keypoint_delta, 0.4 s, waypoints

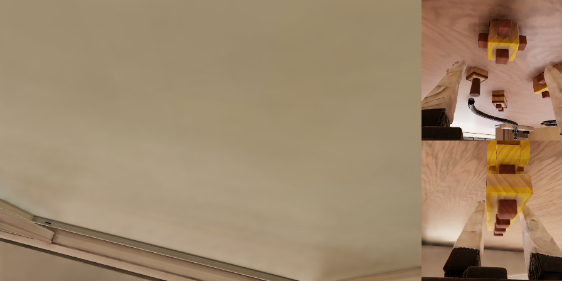R -281 886 520, -22 87 44, -89 0 -45, 31. L 457 886 316, 33 94 10, -28 0 96, 71. Camera 952, 0 89 46, 100 0 0

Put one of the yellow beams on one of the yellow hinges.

R500503501472501485527501513 L500500500499500504501500496
